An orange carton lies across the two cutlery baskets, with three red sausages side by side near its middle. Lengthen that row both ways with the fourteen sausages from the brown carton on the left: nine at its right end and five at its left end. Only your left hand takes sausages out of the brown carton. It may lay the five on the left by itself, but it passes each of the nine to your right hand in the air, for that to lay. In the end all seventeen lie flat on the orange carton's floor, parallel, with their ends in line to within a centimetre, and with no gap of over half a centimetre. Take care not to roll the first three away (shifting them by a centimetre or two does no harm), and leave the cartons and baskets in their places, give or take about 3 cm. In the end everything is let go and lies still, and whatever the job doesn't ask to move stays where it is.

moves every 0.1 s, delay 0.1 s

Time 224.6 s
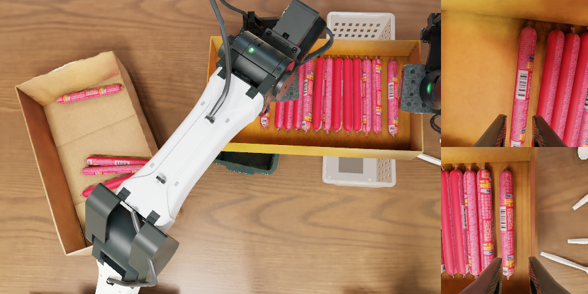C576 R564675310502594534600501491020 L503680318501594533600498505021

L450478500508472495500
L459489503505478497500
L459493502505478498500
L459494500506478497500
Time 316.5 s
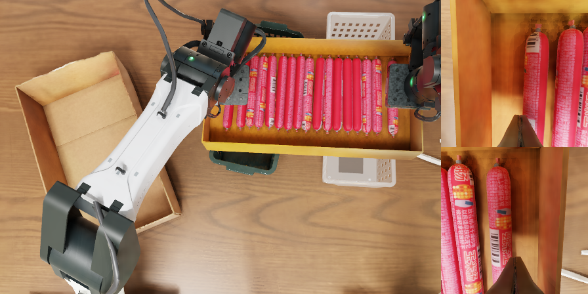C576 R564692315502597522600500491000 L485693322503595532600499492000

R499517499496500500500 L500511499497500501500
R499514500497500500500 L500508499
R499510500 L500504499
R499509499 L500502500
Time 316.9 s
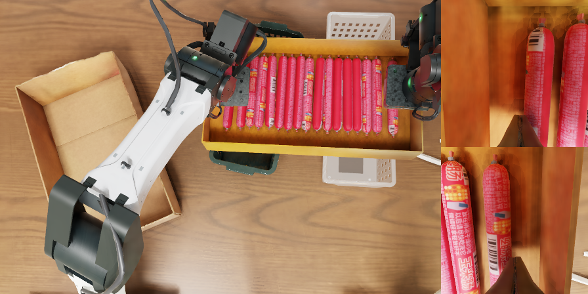C576 R564694315502598520600500491000 L484696322502595530600500492000

R499509499
R499509499
R500508498
R500506498
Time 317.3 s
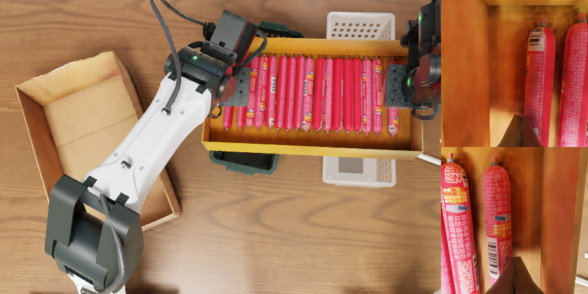C576 R564695315502598520600500491000 L484696322502595530600500492000

R500505498
R500504498
R500503498
R501502499
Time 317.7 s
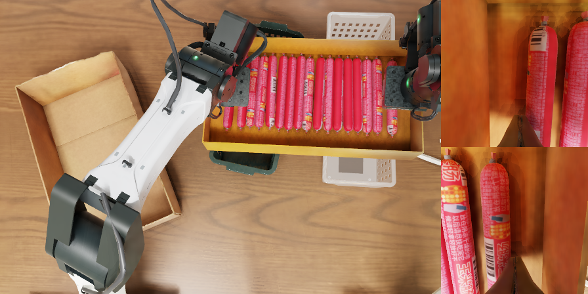C576 R564696315501598520600501491000 L484697322502596529600500492000

hold
hold
hold
hold
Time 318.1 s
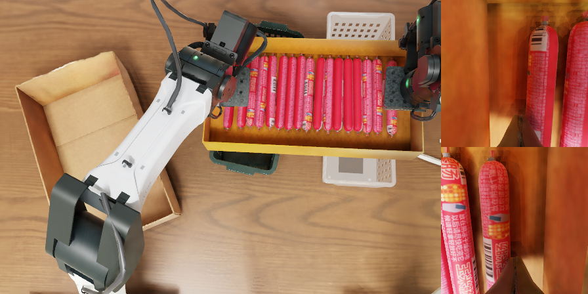C576 R564697315501598519600501491000 L484697322502596529600500492000

hold
R498500500500500500520 L502499500500500500515
R496500500500500500520 L503499500500500500515
R495500500500500499514 L505499500500500500511
R500500500 L501499501
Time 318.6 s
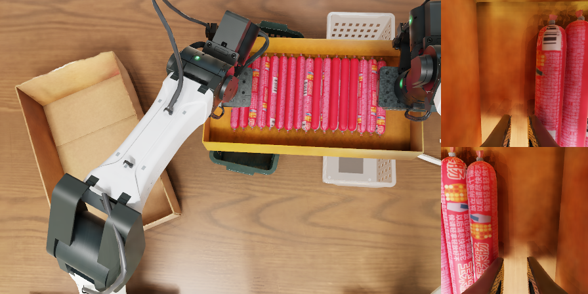C576 R562697315500598519600501492018 L486697321504596529600499492014

hold
hold
hold
hold
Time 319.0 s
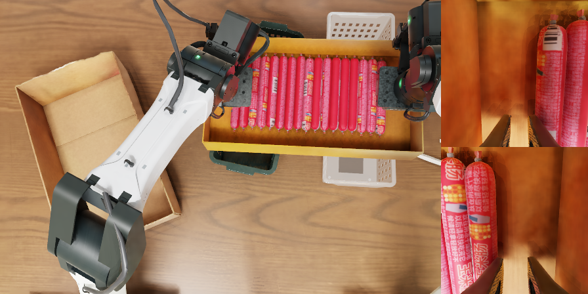C576 R562697315501598519600500491019 L486697321503596528600499492015

hold
hold
hold
hold
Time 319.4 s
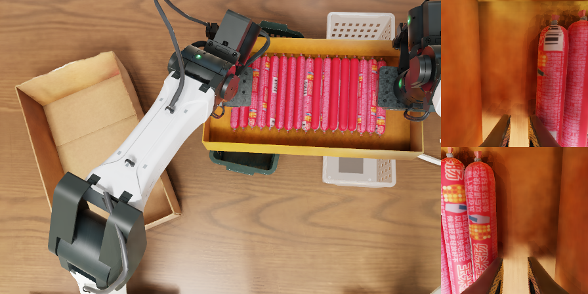C576 R562697315501598519600500491019 L486697321503596529600500492015

hold
hold
hold
hold
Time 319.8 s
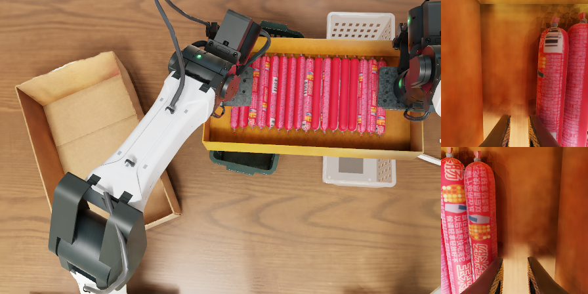C576 R562697315502598519600500491019 L486697322502596529600500493015

R500499500500500500481 L500500500500500500485
R500499500500500500481 L500500500500500500485
R500498500500499500495
R499497500
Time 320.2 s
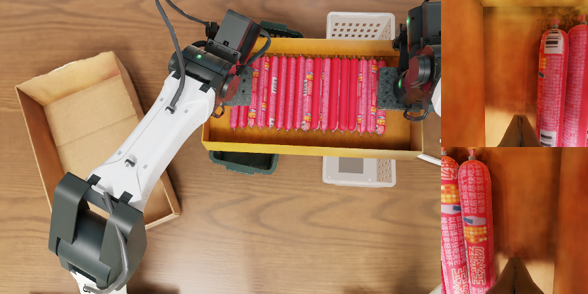C576 R562697315502598519600499491000 L485697322501596530600501493000

R499497501
R499497501
R499497501
R499497501
R502493501502500501500 L499494500
R505488501 L496488500501500499500
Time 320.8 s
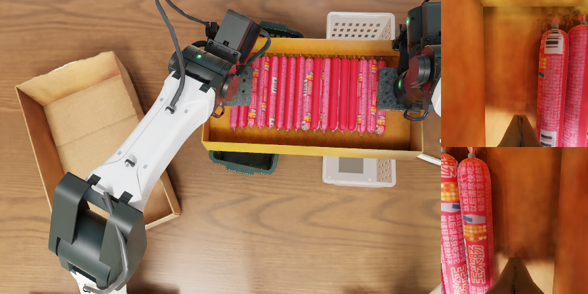C576 R562698315502598518600499491000 L485696322501596529600501493000

R504482501504500501500 L497475501505501497500
R504476503507500501500 L498463500508501496500
R504461505510501501500 L498442500508501496500
R503446505512501501500 L497426499507501497500
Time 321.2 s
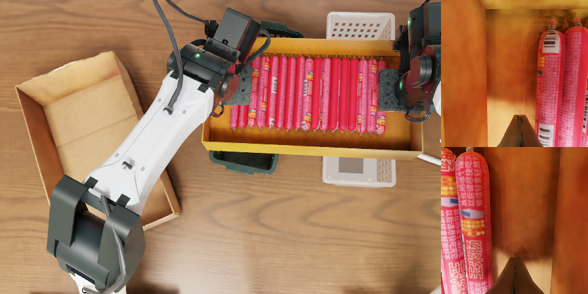C576 R563697314502598518600499492000 L485693321501595530600501493000

R503436506512501501500 L490423495510501496500
R503432508512501501500 L482428489513501496500
R504439503513501500500 L470447478511501498500
R505448496514501500500 L464466471509501500500
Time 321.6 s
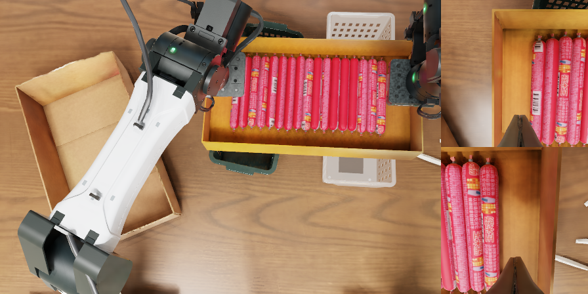C576 R563682313502597523600499492000 L483673319505593537600498493000

R505454491514501500500 L463486469506501501500
R507463482513501500500 L464495470505501502500
R508474473512501500500 L463496469506501502500
R508483472511501500500 L464494469506501502500
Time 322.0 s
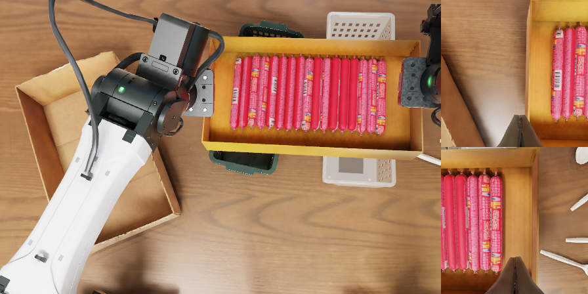C576 R563670310503594535600500492000 L472667311505590543600497494000

R508486471511501500500 L464493469507502502500
R508488471511500500500 L465494470507502501500
R507490472510500500500 L468497470506502501500
R505491481508500500500 L478499478504503501500
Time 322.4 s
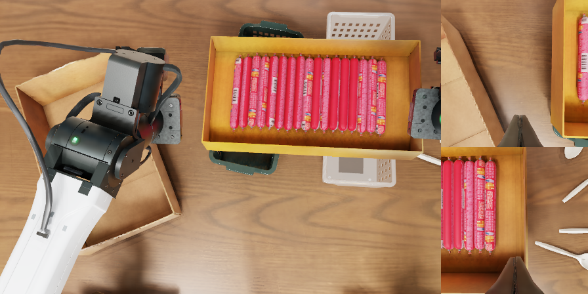C576 R565667300504590543600500491000 L460665302504587550600499495000

R504493485507500500500 L483500481503503501500
R504495487507501500500 L485502483502503501500
R504495486507501500500 L485502483502503501500
R504493488507501500500 L487501485503503500500
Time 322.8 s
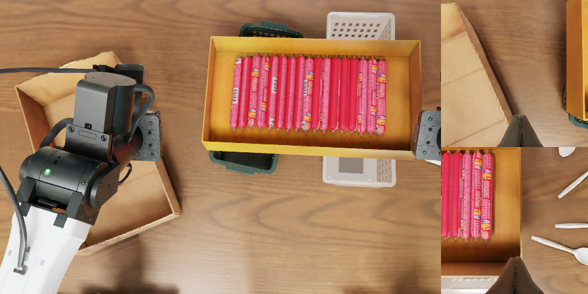C576 R566666294505587548600499492000 L454664297503585552600500495000

R504494491506500500500 L489502486503502500500
R504495492505500501500 L491503487
R503496493505500501500 L492502489
R502495494505500501500 L492502489
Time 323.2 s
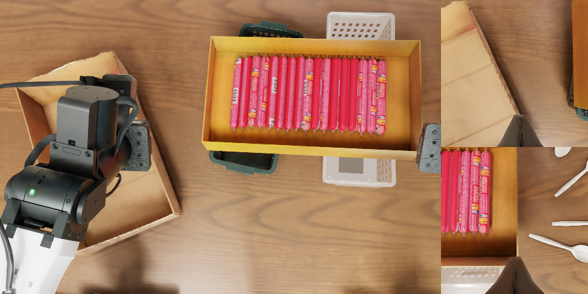C576 R567666291506586551600499491000 L451663295503584554600500495000

R501495494505500501500 L492503489501502500500
R502495495504500501500 L493504488
R501496496504500501500 L495505490
R501497498503500501500 L497505492
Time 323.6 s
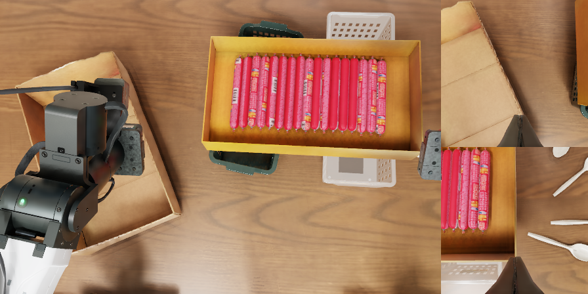C576 R567665289506585553600499492000 L449663293503583555600500495000

R500497499503501501500 L498506493
R500497500503501501500 L498505493
R500497500503501501500 L498505493
R500497500503501501500 L498505493
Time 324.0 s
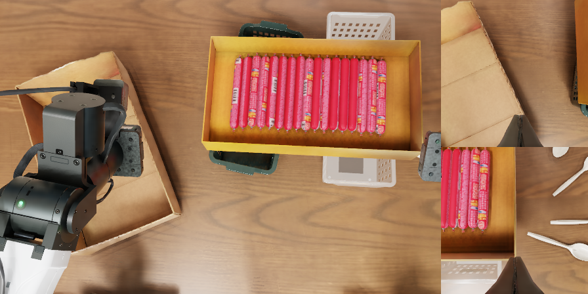C576 R567665289506584553600499492000 L448663293504583555600500494000

R500497499 L499503495
L500502498
hold
hold
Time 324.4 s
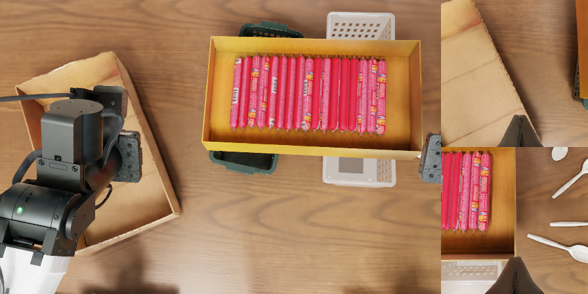C576 R567664289506583555600499492000 L448664291504584555600500493000

hold
hold
hold
R501500500500500500540 L500500500501500500540
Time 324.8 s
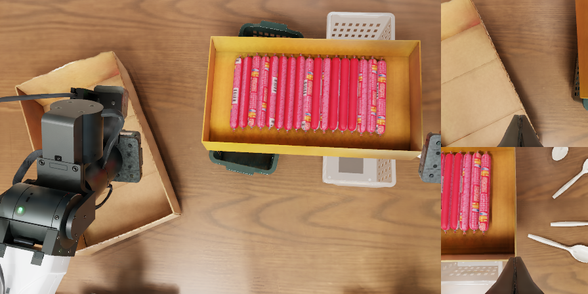C576 R567664289506583555600499491000 L448664291504583555600500493000

R501500500500500500540 L500500500501500500540
R500500500500500500529 L500499500500500500528
R500500500500499500506 L500499500500500500506
hold
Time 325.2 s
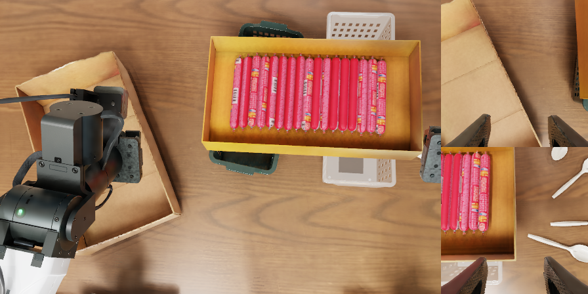C576 R567664289506583555600500491043 L448664291504583556600500493044

hold
hold
hold
hold
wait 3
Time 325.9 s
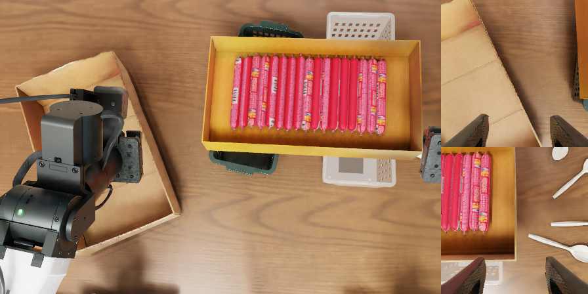C576 R567664289505583555600500491045 L448664291504583556600500493045

L512502509498500500468
L524505517496500500468
L534507524495500500485
L525504519497498499500
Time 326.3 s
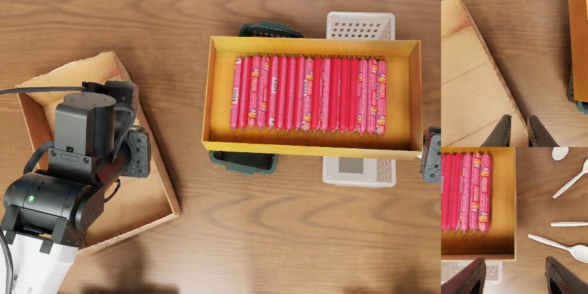C576 R568664289505583555600500491045 L453666294506585552599499490014

L523501519497496499500
L527500523497496500500
L535503527496497500500
L525504519497497500500
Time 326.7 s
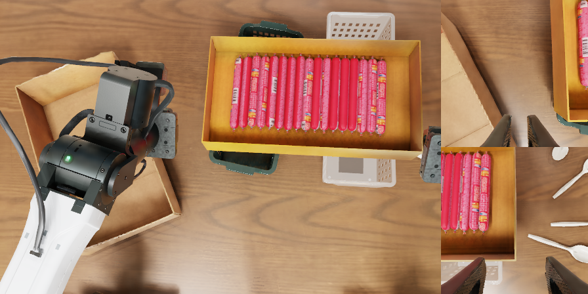C576 R568664289505583555600500491045 L462668300507588548599498489014

L524504519497496500500
L528502522497496500500
L534504526497497500500
L526506519497497500500
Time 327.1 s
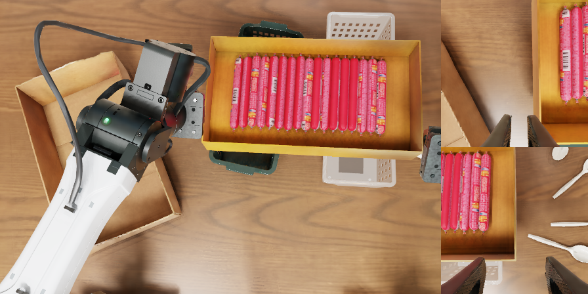C576 R568664289505583555600500491045 L471669306507590543599497489014

L521504516498497500500
L519502515498497500500
L520502515498497500500
L518504512498497500500
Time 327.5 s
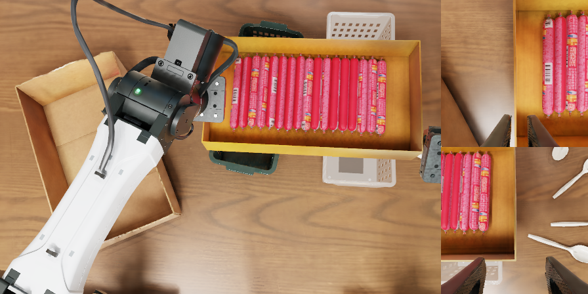C576 R568664289505583555600500491045 L478671311507592540599497490014

L516504510
L514503508
L513503507499498501500
L511504507
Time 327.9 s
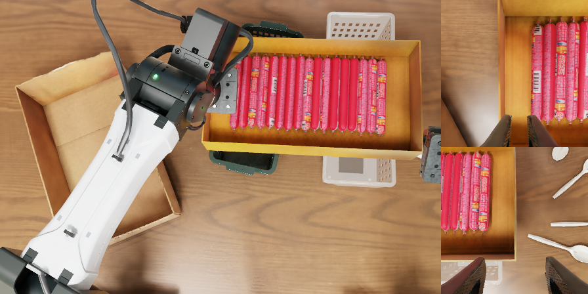C576 R568664289505583555600500491045 L482671313507592538600496491014

L511504508
L511504507499499501500
L509503506
L507503504
